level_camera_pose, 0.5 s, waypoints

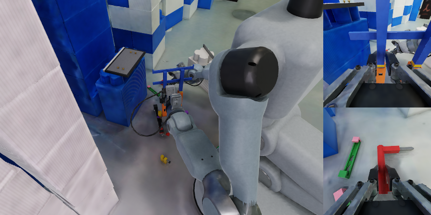R 32 966 1073, -58 71 40, 60 4 80, 16. L 18 701 749, -19 26 95, 98 0 20, 16. Camera 1000, 0 75 67, 100 0 0
R508741518442571540560504580016 L505675437481526595598500520016

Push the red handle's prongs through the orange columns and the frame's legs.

R516710494417553518542538582000 L505675437481526595598500520000
